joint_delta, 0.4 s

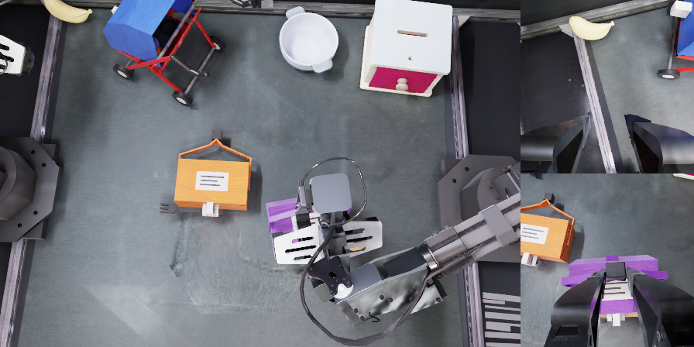R joints 30 7 11 -40 89 117, -47 -108 190, 67 14 -73, 20 -98 0, 20. L joints 74 -48 56 3 53 -1, 207 412 162, 46 -11 -88, -24 -97 -1, 33. Camera -196 -25 939, 26 0 -97, 4 -100 1

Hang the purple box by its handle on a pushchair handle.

R356292653459341247480 L500500500500500500501
